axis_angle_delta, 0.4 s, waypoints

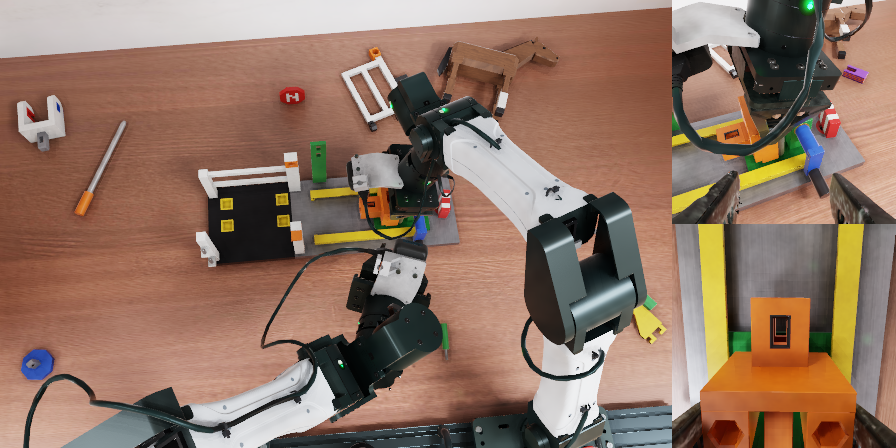R 379 -70 76, 0 25 -97, 100 2 1, 58. L 258 -52 160, 86 -32 -40, -34 -94 0, 40. Camera 49 61 910, 33 -4 -94, -8 -100 1

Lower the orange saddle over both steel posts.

right position: -0.1 0.1 -0.2; rotation: 0.87 0.49 0.02 0.7; gripper: 6.9
left position: 0.0 0.0 0.0; rotation: 0.40 -0.39 0.83 0.1; gripper: 4.0
